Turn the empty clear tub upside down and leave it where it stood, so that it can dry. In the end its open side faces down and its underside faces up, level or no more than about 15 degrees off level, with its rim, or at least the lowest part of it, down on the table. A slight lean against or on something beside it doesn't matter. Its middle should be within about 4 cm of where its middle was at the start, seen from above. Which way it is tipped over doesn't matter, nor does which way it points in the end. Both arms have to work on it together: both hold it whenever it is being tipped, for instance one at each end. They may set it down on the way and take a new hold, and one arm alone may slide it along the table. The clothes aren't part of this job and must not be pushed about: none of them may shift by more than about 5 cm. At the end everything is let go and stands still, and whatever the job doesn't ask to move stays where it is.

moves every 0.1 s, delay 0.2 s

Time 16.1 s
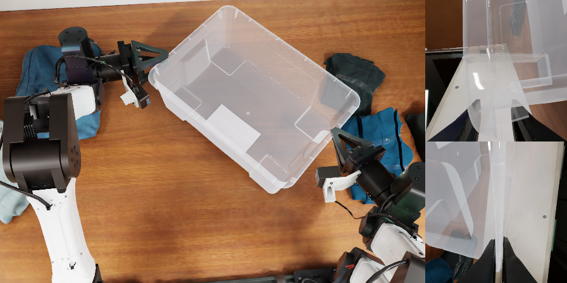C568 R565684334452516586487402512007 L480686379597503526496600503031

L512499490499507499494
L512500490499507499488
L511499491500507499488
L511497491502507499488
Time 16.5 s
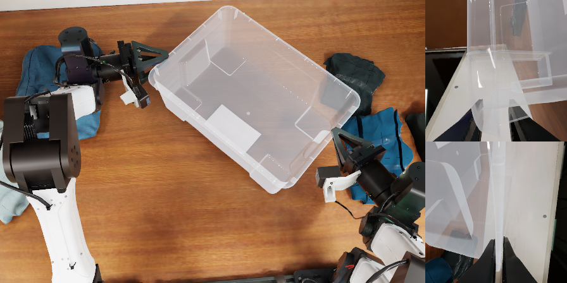C568 R565684334453517587487402512007 L480687378597503526496600501022

L511497492502507499491
R498499499 L511499492501506499493
R497499499 L512501492501506499495
R497499499 L512503493500506499495
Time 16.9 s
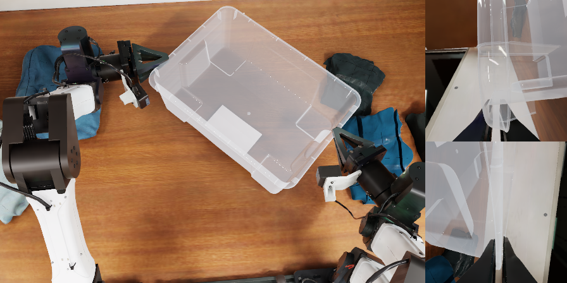C568 R566684335454517587488402513007 L480685378597503525496600502005

R497499499 L512503492500506499495
R497499499 L511503493500506499500
R497499499 L511503493500506499504
R497499499 L511502493500506499500
R497499499 L511502493500506499500
R497499499 L511502493500506499500
R497499499 L511502493500506499500
R497499499 L511502493500506499500
R497499499 L511502493500506499500
R497499499 L511502493500506499500
R499492503501494503500 L509493488498505499500
R501484507501490505500 L508484482496504498500
R501472513502484509500 L507469474493503498500
R500464515502480512500 L505458469490503498500
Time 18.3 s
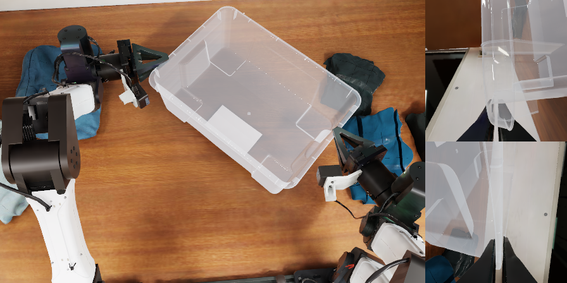C568 R567684336452517586490401513007 L480684377597503525496600500005

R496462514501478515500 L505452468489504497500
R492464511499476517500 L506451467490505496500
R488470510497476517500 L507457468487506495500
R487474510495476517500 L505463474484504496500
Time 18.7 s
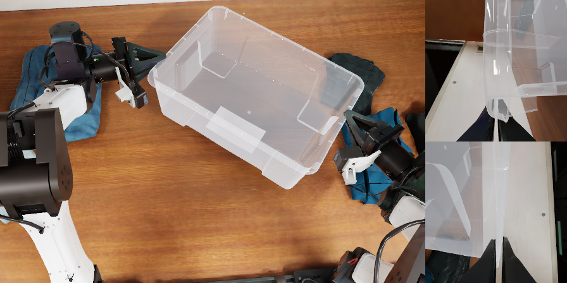C568 R570676343440511579503401516006 L480673370596507528497599485005

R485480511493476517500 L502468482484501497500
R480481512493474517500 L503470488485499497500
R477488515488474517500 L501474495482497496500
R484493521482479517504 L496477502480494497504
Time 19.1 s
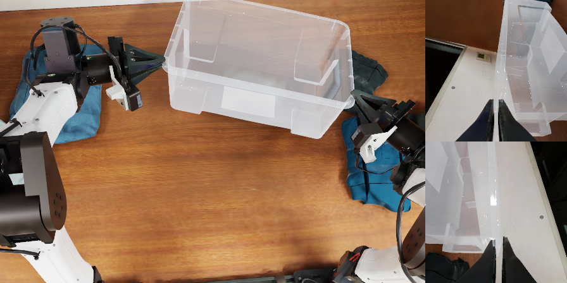C568 R570670351427502568517404521003 L482664361597508522499594466000

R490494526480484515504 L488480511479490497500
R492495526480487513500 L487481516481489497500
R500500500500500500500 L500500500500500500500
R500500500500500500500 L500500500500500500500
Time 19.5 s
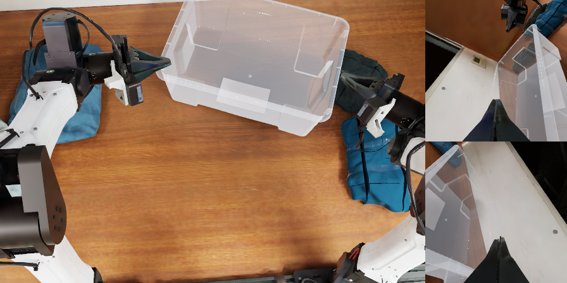C568 R567669360415499553527413541000 L484659358598508520504584447000

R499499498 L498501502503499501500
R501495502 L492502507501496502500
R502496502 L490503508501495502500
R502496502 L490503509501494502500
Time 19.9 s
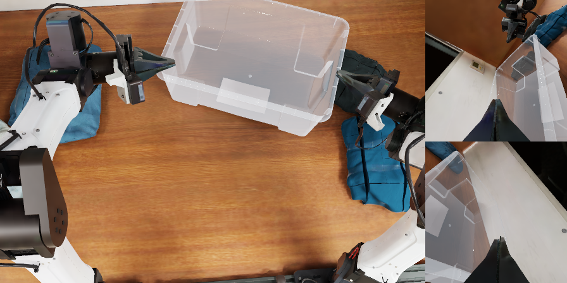C568 R566670360415499553528414543000 L487658356599506515503584446000

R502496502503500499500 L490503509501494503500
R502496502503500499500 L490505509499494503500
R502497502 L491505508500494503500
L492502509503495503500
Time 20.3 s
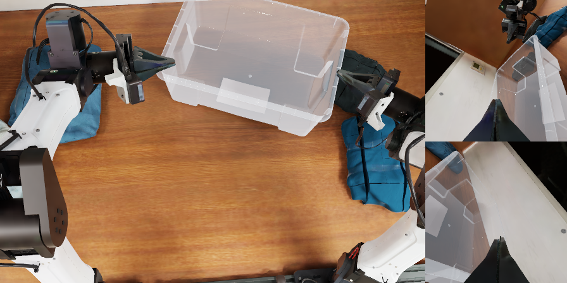C568 R566669360415499553527413542000 L487658356599506515503583444000

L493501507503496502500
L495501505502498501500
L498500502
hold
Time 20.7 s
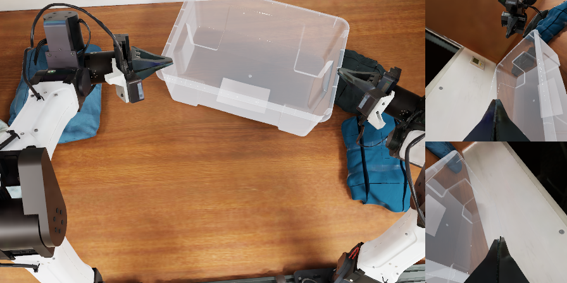C568 R566669360415499553527413541000 L485658358598508519504584446000

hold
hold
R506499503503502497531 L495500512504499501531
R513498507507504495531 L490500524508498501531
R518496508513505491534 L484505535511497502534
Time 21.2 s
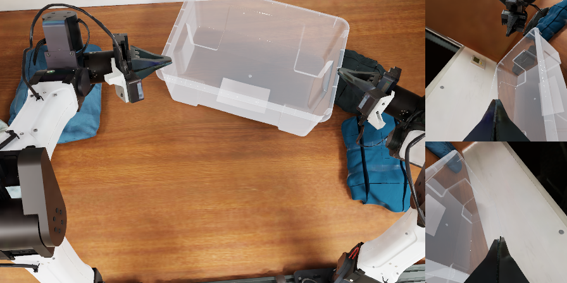C568 R567669361415499553528414543014 L485658358598508520504585447014

R522496508514506490518 L481515539510497502518
R523498506514506490509 L480520540509497502508
R522499505515505489500 L480522539510498502500
R521503505514505489500 L481522537510498502500
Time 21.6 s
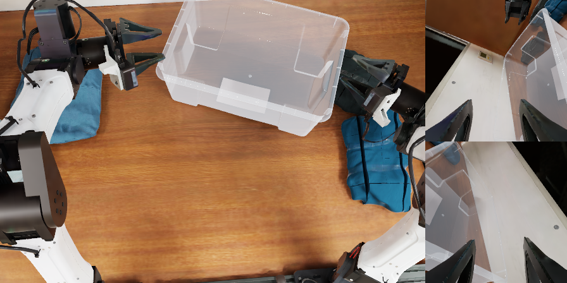C568 R572669363418500557523409534048 L479659370597507524504591460048

R520505504514505489500 L481524536511499502500
R518508504514505489500 L482528534510499502500
R517511503512505489500 L483531532511499502500
R516512503511506489500 L484533530510499502500
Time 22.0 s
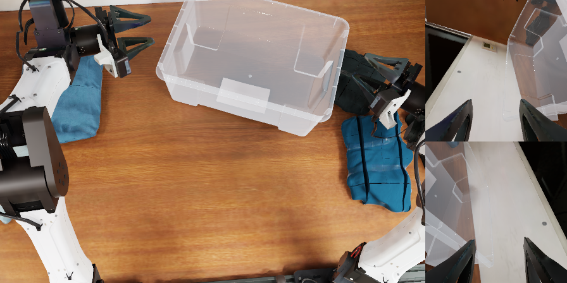C568 R578670364420501561516404523048 L473665382596506529502596472048

R513514504514506487500 L488536526509499501500
R510516505513506487500 L492536522509499501500
R507518505511505489500 L496535517505499500500
R506515503509505490500 L497532515501499499500
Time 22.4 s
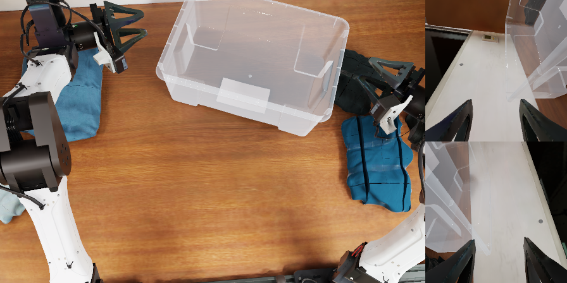C568 R581674365423503564508401514048 L468673392595503532500600491048

R504513501507505492500 L498525512499499499500
R501513501506504493500 L500522509498498499500
R498516500504504494500 L502520507499498500500
R496518499502503496500 L504521506498498499500
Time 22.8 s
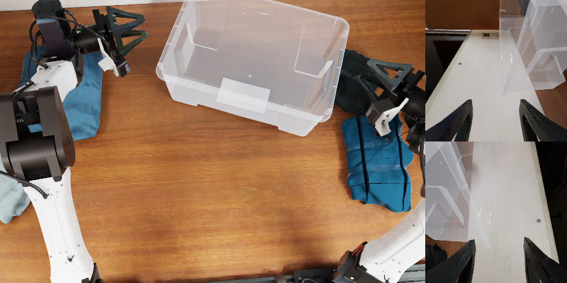C568 R583676367426504567499400504048 L468679395595502532499600498048

R496516498502503496500 L505524505498498499500
R494516498501502497500 L507527503496499499500
R492516498501502497500 L507529502495499499500
R491516498501502497500 L507529501496499499500
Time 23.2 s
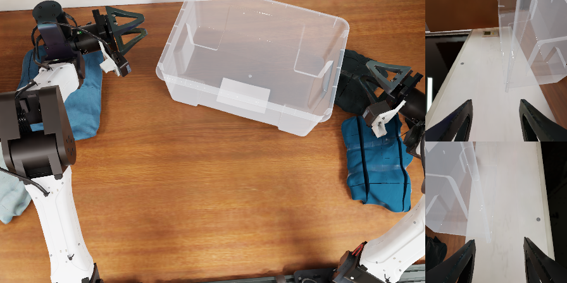C568 R583679367428504569495400501048 L467680396594500534498600504048

R493513497 L507527501495499499500
R495510497 L508527500493499498500
R496508496 L508525500492500498500
R496508496 L508525499491500498500
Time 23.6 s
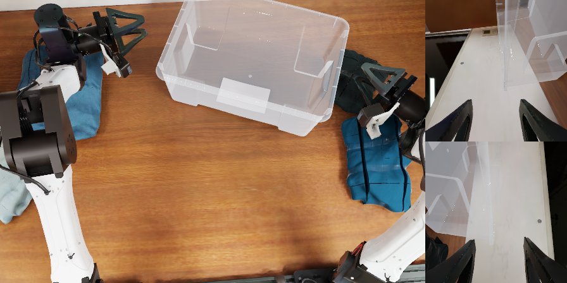C568 R582681368428505570493400499048 L467681396594500535497600508048

R496508496 L508525499491500498500
R496508496 L508524499492500498500
R496506497 L507521499493501498500
R497504498 L504513499495500499500
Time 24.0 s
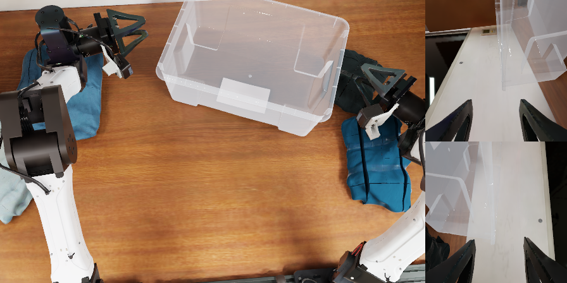C568 R581682367429505570493400500048 L468684396594500535498600505048

R499502499 L501504500
hold
L500497500
L500497500
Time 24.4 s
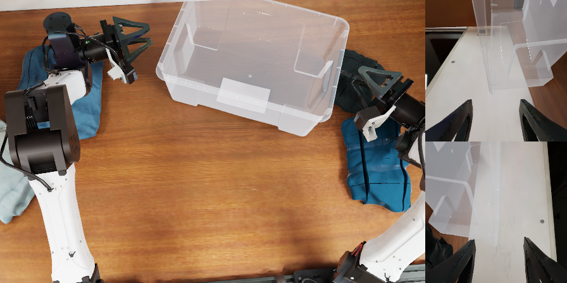C568 R581683367429506570492400500048 L469688396594501535499600500048

L500497500
L500497500
L500496500
L500496500
L500496500
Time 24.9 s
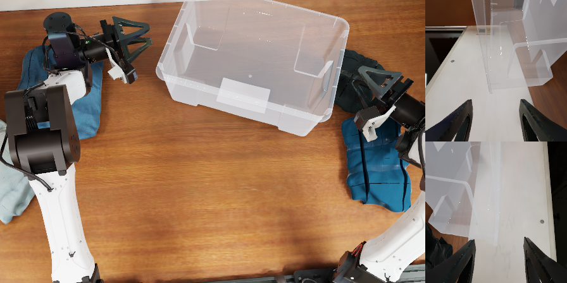C568 R581683367429506570492400500048 L469688396593501536499600499048

L500496500
L500496500
L500496500
L500497500
L500496500
L500497500
L500497500
L500497500
R493502500498498501500 L511492494500505500500
R486504501497497501500 L520488488500509500500
R486504501497497501500 L520486489502509501500
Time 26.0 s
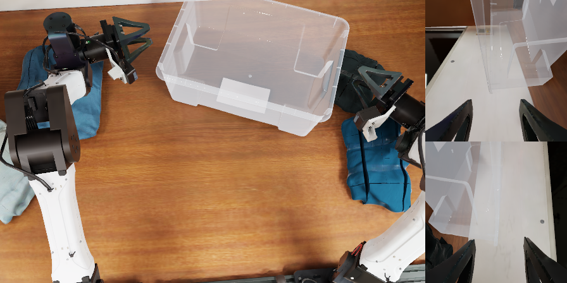C568 R581683367429506570492400500048 L469689396594502535499600498048

R483502503498496501500 L521484489504509501500
R482501505499496500500 L519486490506508501500
R485501505499496500500 L513488493505507500500
R488500505499496500500 L514490492504507500500
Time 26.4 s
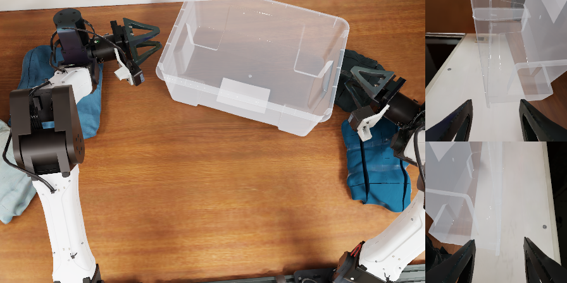C568 R575684367426506567493400502048 L476688393596503528498600496048

R490498505500497500500 L513490492503507500500
R489495505502496499500 L513489492503507500500
R491494505502497499500 L512487494505506499500
R493493505502497499494 L510485494505505499494
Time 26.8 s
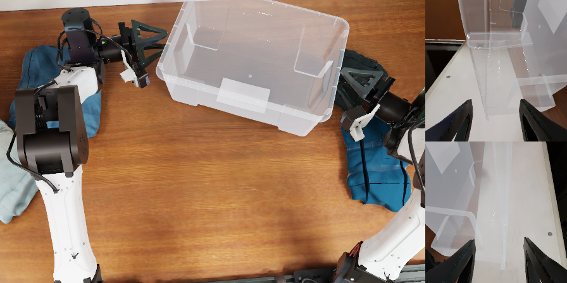C568 R571686367423507563494400505048 L480689391597503524498600495048

R494493505502497500494 L508488494502505499494
R493493504503496499495 L509491492499506499495
R492492503503496500500 L511491491500507499500
R491492503503495500488 L512490491502507499489
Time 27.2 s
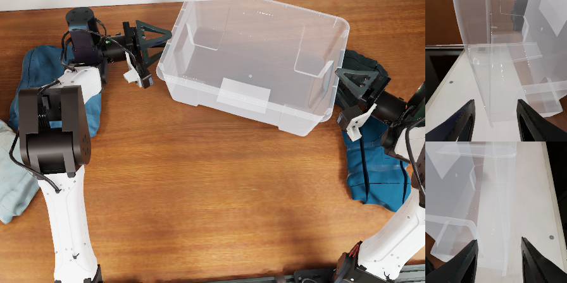C568 R570686367423508563495400505042 L482688391597503523498600498042

R490492502502495500494 L513489491503507499494
R490491501502494500488 L513489491502507499488
R490489501503494500488 L513489491502507499488
R490488501504494500488 L513488490503508498488
